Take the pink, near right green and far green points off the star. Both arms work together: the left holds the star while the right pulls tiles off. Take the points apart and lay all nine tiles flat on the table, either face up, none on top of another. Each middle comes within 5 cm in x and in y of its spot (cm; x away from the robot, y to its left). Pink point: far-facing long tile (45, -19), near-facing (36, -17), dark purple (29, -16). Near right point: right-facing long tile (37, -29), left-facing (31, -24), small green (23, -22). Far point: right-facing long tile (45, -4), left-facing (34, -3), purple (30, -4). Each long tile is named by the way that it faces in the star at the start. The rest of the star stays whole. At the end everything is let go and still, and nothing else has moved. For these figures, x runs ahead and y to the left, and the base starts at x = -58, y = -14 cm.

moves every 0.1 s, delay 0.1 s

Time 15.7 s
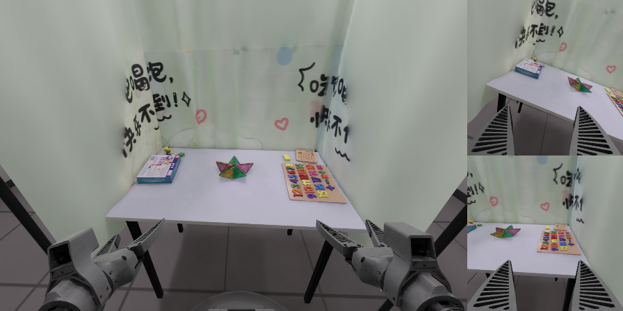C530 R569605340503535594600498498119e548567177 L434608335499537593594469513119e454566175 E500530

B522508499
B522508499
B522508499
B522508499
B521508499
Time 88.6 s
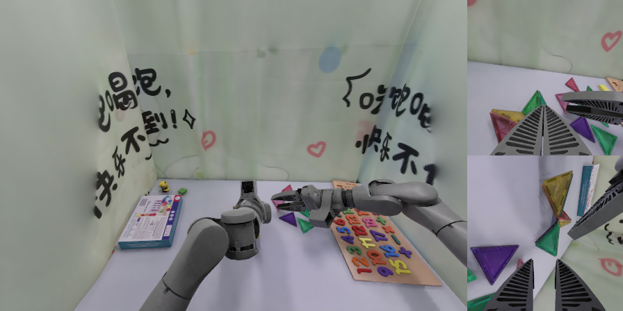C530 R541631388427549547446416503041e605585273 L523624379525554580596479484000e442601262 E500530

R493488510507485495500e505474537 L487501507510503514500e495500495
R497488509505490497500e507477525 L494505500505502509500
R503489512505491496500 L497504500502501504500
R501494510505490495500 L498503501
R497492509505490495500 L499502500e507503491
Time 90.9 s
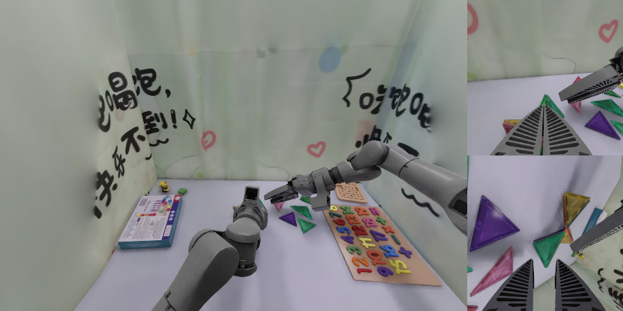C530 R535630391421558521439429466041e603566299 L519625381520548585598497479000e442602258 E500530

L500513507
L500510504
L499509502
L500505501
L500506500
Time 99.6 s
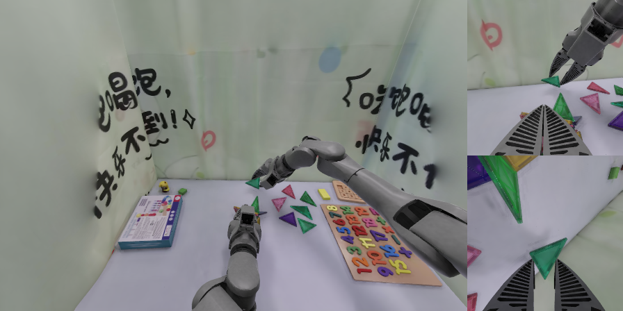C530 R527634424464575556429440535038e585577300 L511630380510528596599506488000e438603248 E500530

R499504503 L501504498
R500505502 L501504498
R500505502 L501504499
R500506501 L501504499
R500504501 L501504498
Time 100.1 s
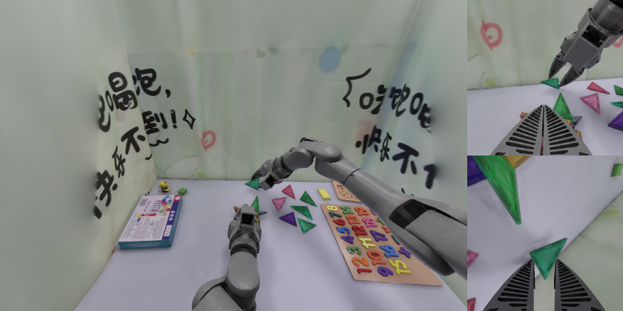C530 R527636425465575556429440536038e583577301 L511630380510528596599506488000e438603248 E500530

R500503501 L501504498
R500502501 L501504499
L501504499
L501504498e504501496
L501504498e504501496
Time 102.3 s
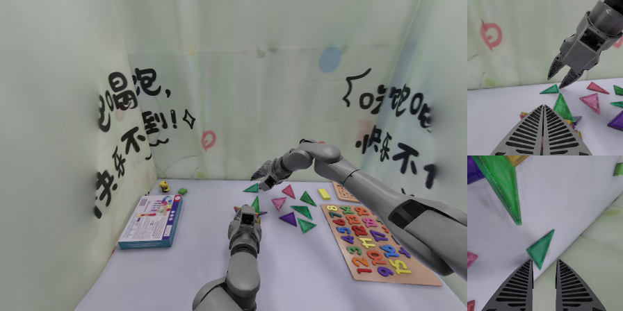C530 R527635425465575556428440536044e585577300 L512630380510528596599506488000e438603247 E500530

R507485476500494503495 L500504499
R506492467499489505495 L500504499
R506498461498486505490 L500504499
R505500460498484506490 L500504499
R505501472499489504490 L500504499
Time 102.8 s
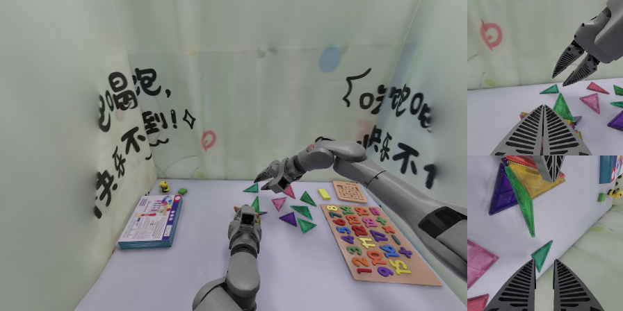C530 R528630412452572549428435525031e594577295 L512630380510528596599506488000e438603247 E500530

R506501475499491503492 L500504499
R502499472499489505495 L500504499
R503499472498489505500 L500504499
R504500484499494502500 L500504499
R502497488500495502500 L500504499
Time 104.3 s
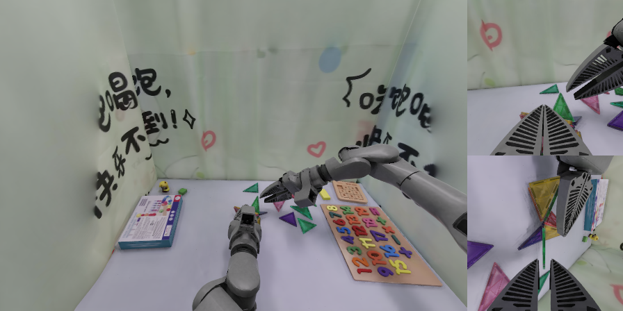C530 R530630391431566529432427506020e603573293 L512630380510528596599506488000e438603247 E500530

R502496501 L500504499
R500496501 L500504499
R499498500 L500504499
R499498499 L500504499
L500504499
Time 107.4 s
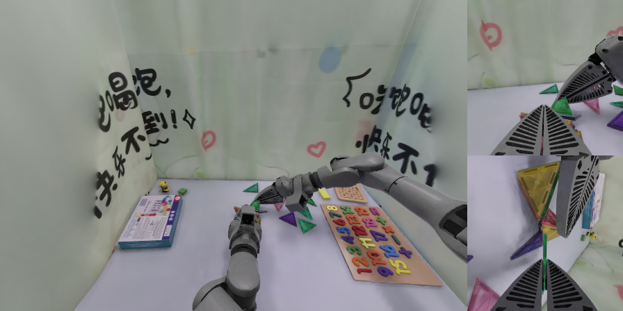C530 R523635394426560532440421510004e600574294 L512630380510528596599506488000e438603247 E500530

R498497500498503506496 L499504499
R497494502499501503496 L499504499
R496477508501505504496 L500504499
R496463514503509507496 L500504499
R493475514505512508496 L499504499
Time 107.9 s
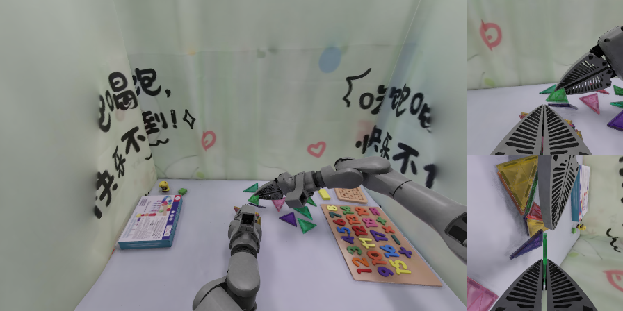C530 R523627398424554538447416513004e601576291 L512630380510528596599506488000e438603247 E500530

R489490514505514509496 L499504499
R486512511504514509496 L500504499
R487526509504512508496 L500504499
R489525504502507506496 L499504499
R492520502501504504496 L499504499
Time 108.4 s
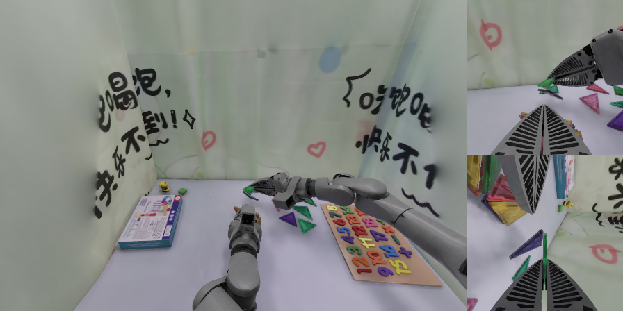C529 R518627407429538559463408515004e601585279 L512630380510528596599506488000e438603247 E500530

R495520501500503502496 L500504499
R495520499500502502496 L500504499
R495516499 L499504499
R496514498500501502496 L499504499
R497510498 L500504499
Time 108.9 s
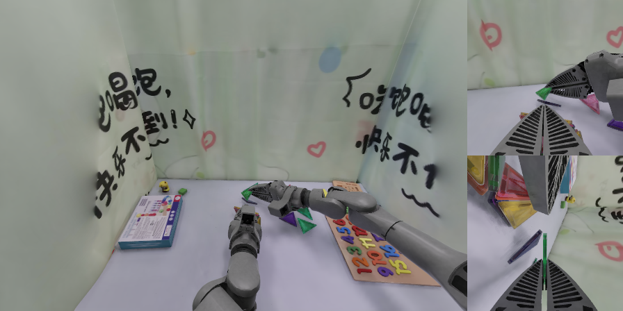C529 R518633408431536562466407515004e597588277 L512630380510528596599506488000e438603247 E500530

R497509497 L500504499
R497509497 L499504499
R497509497 L499504499
R497508497 L500504499
R497508498 L500504499
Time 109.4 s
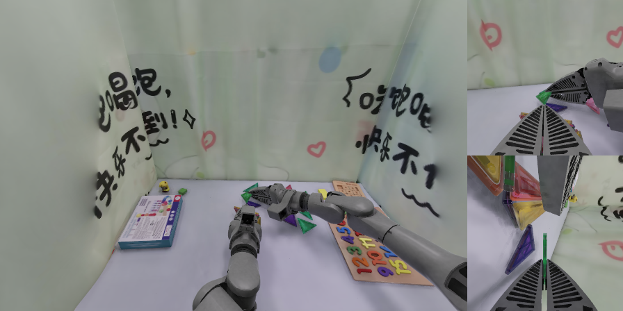C529 R518637408431535563466407515004e596589277 L512630380510528596599506488000e438603247 E500530

R497505498 L499504499
R497502498 L499504499
R496501497 L500504499
R496501497 L500504499
R496501497 L499504499
R496501497 L499504499
R497501498 L500504499
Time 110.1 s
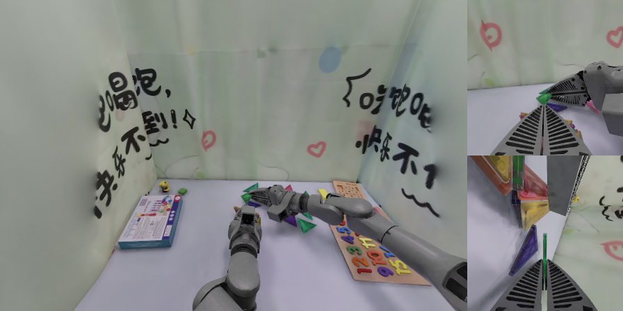C529 R517638408431535563467407515004e596589277 L512630380510528596599506488000e438603247 E500530

R498501498 L500504499
L499504499
L499504499
L500504499
L500504499
L499504499
L499504499
R500490501 L500498499
R499480503 L500492499
R502474506 L497493507492502501500
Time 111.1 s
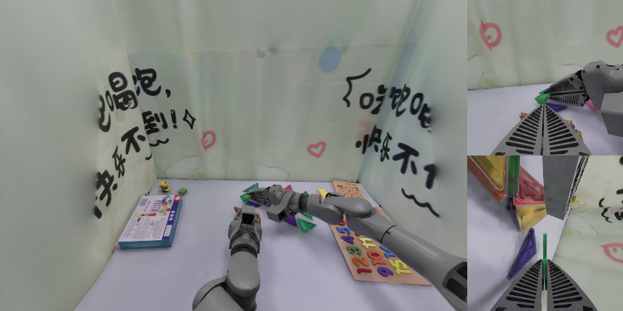C529 R516635408430536562466407515004e596588277 L512630380510529595599507487000e439603249 E500530

R504475506 L495494515485504501500
R512478509 L495494520482505501500
R518481510 L497493520483505501500
R526486513 L498493520484505501500
R527489513 L499492519486505501500
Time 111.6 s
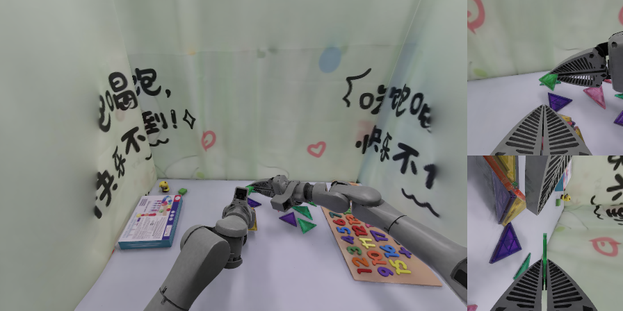C529 R521628410430536562466407515004e599586279 L508631387515554583598504479000e442602259 E500530

R521491511 L501491515491504500500
R510492507 L502496513492503500500
R504494504 L500503512491503500500
R502495503 L501502512492503500500
R502496503 L495500513495501501500
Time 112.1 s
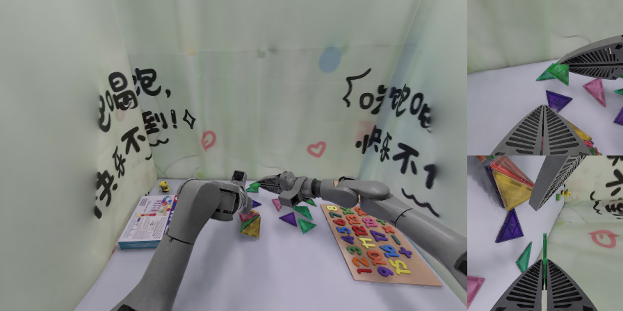C529 R526626413430536562466407515004e600584281 L510633392522571567595499470000e446596277 E500530

R502496503 L491501512497500502500
R502496502 L495502509497500501500
R501497502 L496501508498500501500
L497500507498500500500
L498501506498500500500
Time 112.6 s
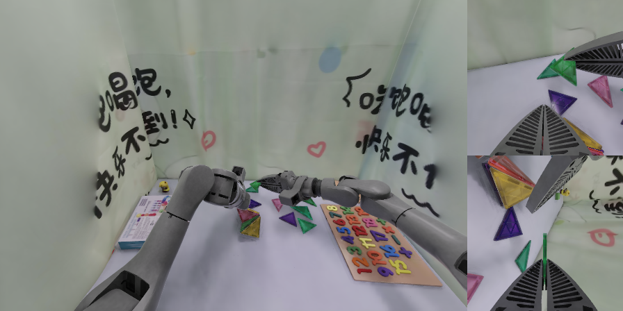C529 R527625413430535563466407515004e600584281 L508635394521575563595499469000e442592285 E500530

L497501506498500501500
L498500505
L498498505
L499497504
L500496503
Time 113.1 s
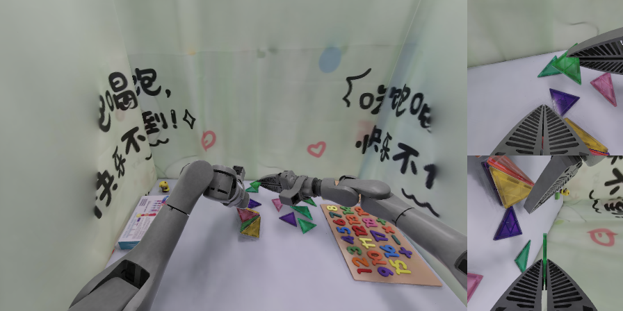C529 R527625414430535563467407515004e600584281 L507637395521577560595499469000e441589289 E500530

L501496503
L501496503
L501497502
L500498501
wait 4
R504500502 L512499504500505499500
R509500505 L525498507500509499500
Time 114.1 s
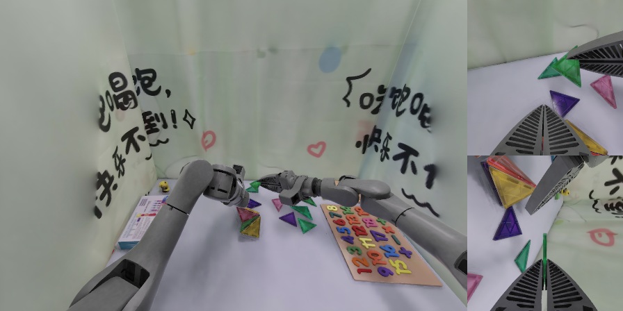C529 R527625414430535563467407515004e600583282 L509636396522577560595498468000e441589290 E500530

R511500507 L526498510500510500500
R511501506 L524497511500509500500
R507502503 L510500509501504501500e487480519
R503503501 L499504506e485486512
R500504499 L490507507
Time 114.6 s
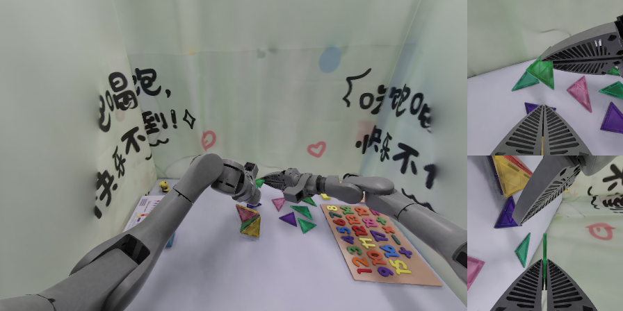C529 R532624416430535563468407515004e600582284 L521636398531576557589497455000e438581299 E500530

R500503499 L494508504
R500503499 L498508500
R500503499 L497508501e491493504
R500503499 L501507504e494489509
R500502499 L501502512
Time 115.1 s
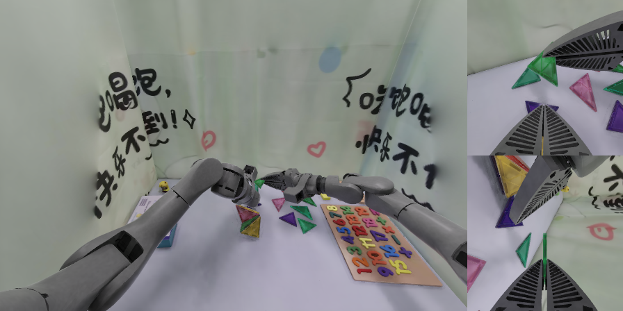C529 R532625416430535563467407515004e600582284 L521639399531576557589497455000e435578301 E500530

L506501510
L512501505
L514501502
L514501500e507495506
L510501495e503497503
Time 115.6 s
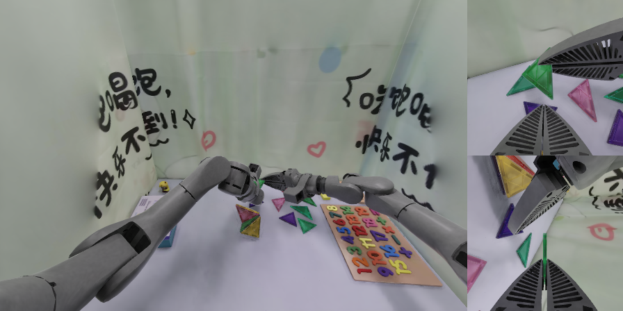C529 R532625416430535563467407515004e600582284 L526639402530576557590498456000e438576304 E500530

L507500491
L504501490
L505502488
L505502489
L503502493
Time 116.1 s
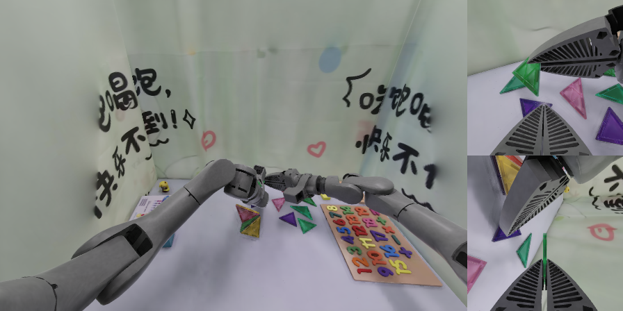C529 R531625416430535563467407515004e600582284 L529638398530576558590498456000e439576303 E500530

L503502494
L502502494
L503502493
L503501493
L503501492
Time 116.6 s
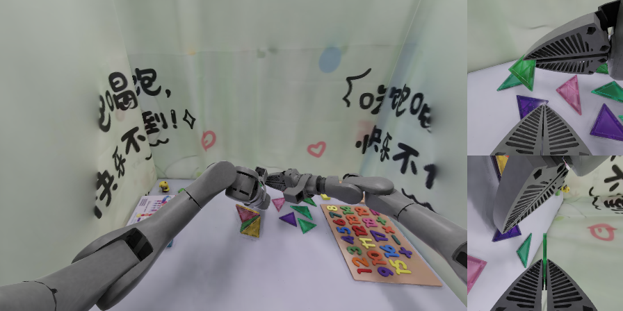C529 R531625416430535563467407515004e600582284 L530638396530576558590498456000e439578302 E500530

L502502494e497499500
L501502497e497498501
L498500502
L498500502
L498500501
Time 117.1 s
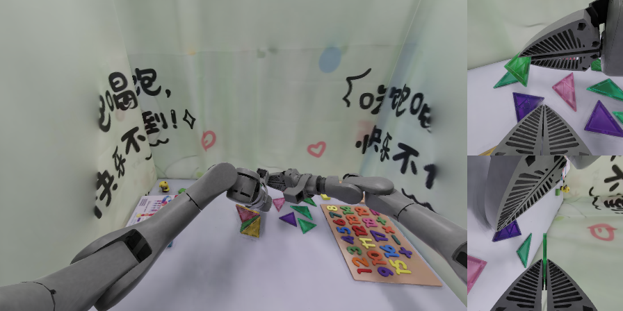C529 R531625416430535563467407515004e600582284 L531639394530576557590497456000e440578302 E500530

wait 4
R509500501 L498493501500494500514
R519500502 L498485502500488500513
R524499503 L501489508499485498511
R524497504 L496496519499484498500
R515497503 L493504521498485499500
R505497502 L496505521498486499500
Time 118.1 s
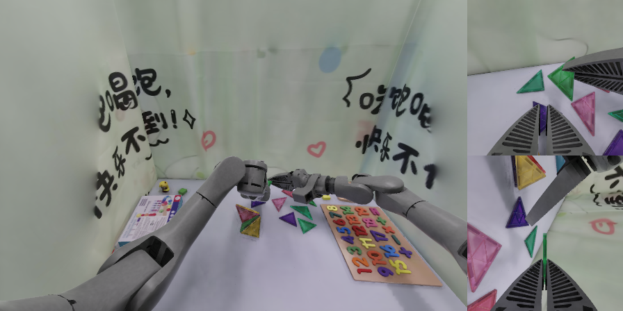C529 R541625417431535563467407516004e602580286 L523634403513576564598499481012e452582299 E500530

R499498501 L498502516499490499500
R499498500 L499499515499492499500
R499498500 L495499517500491499500
R499498500 L496499517500492499500
R499498500 L497499513500493499500
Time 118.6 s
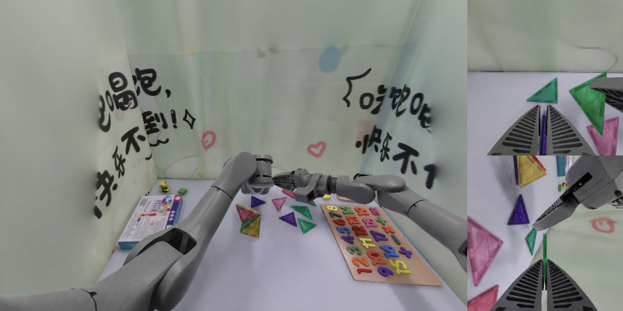C529 R541625417431535563466407515004e602579286 L520635411503577564600498497012e461579300 E500530

L497498510500495500500e512495502
L502502504
L506506500
L503507500
L502504500
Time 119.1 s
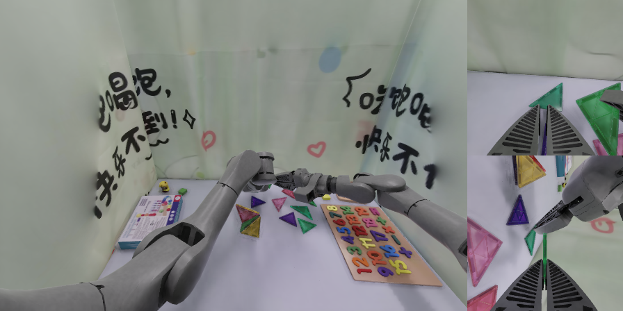C529 R541625417430535563467407515004e602579286 L519636415500577564600498503012e464577301 E500530

L501505499
L501506499e504504495
L501506499e505504495
L505506496
L504506497
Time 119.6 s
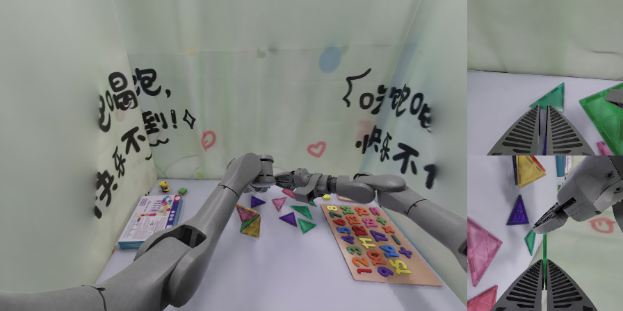C529 R541625417430535563467407515004e602579286 L518638415499576565600498503012e465578300 E500530

L502505498
L502503499
L502502499
L502501499
L502501500
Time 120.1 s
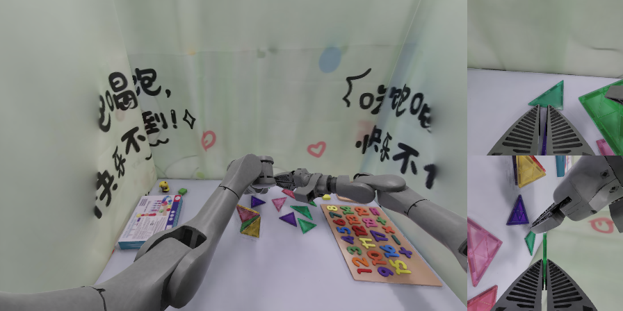C529 R541625417430535563467407515004e602579286 L519639415500577564600498503012e465578300 E500530

L502501500
hold
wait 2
L504500494
L507500487
L508500483
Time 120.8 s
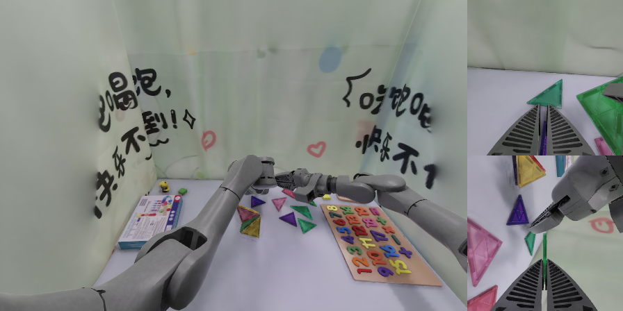C529 R541625417430535563467407515004e602579286 L520639413500576565600498503012e466579299 E500530

L508501481
L507501482
L506502484
L505502487e509508486
L503501492e509506489
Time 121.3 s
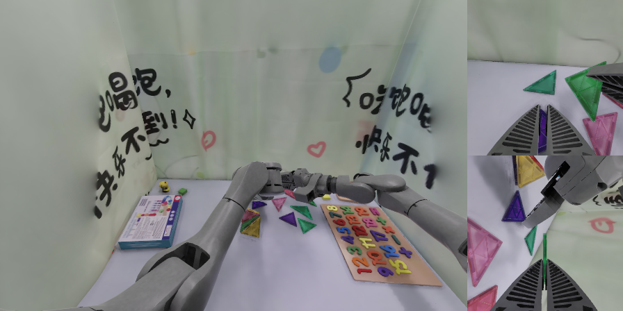C529 R541625417430535563467407515004e602579286 L522639406499576565600498503012e468583294 E500530

L506501492
L504501493
L502501493
L502501493
L502501493
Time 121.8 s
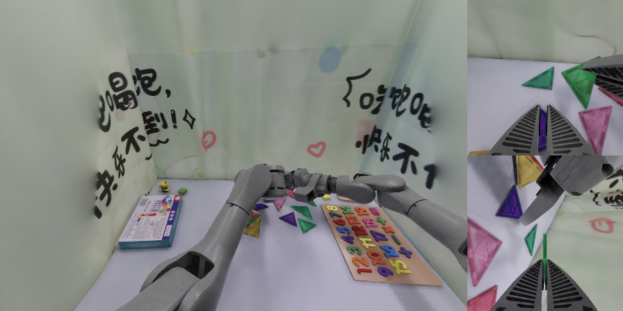C529 R541625417430535563467407515004e602579286 L524639403500576565600497503012e471585290 E500530

L502501493
L501501495e506503492
L500501497e505502494
L502501497
hold
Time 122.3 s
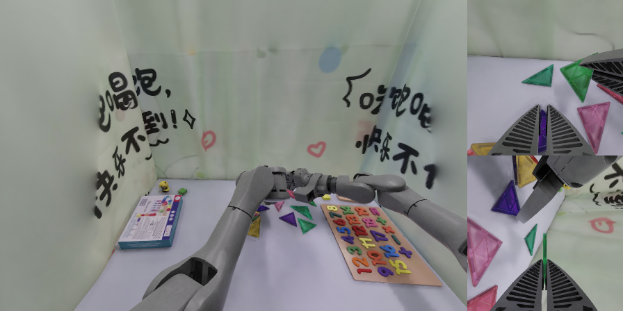C529 R541625417430535563467407515004e602579286 L524639401499576565600498503012e472586288 E500530

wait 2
L499491500
L497481501
R494500498 L491475494504503499510
R488500496 L485474485507505499510
R491502497 L484487483505504500506
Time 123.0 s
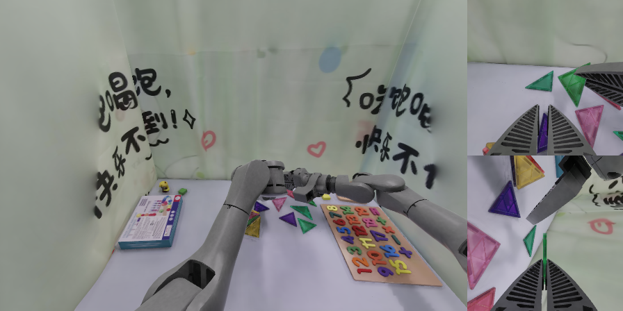C529 R539624417430535562467407515004e602580285 L521630399503573568600497499021e470589284 E500530

R487503494500503500496 L483490481506503500500
R482503492500505500496 L482485478507505500500e483521466
R480506488499504500496 L479487477507505500500e483519465
R480507488499504500496 L479488474507504500500
R477505488499505500496 L479488472508504500500
